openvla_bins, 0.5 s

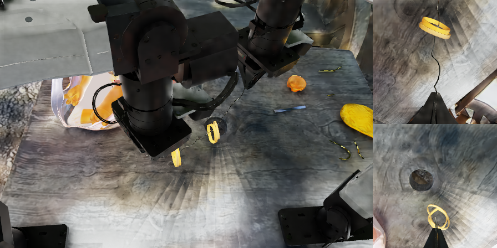R 121 -79 497, -6 54 84, 56 71 -42, 0. L -53 37 423, -6 53 85, 62 68 -38, 0. Camera 566, 4 -51 -86

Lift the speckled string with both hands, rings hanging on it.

132 137 124 129 128 128 0 127 131 126 128 131 134 0
